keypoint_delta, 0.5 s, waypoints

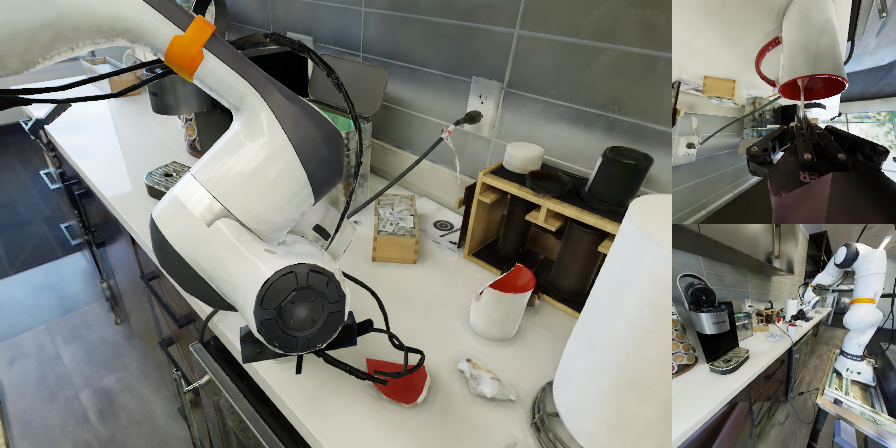R -83 394 526, -17 49 85, -98 0 -20, 8. Camera 547, 0 54 84, 100 -1 0

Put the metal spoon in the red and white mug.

R496516497519500505480499497
